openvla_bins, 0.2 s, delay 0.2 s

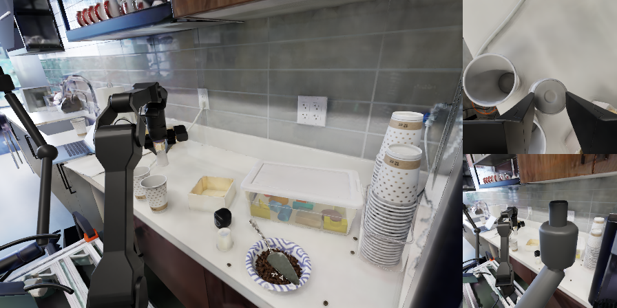R -250 -8 833, -12 67 73, 93 -19 32, 29. Camera 493, -6 -92 -40

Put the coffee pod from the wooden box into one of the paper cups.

106 132 128 128 132 129 77
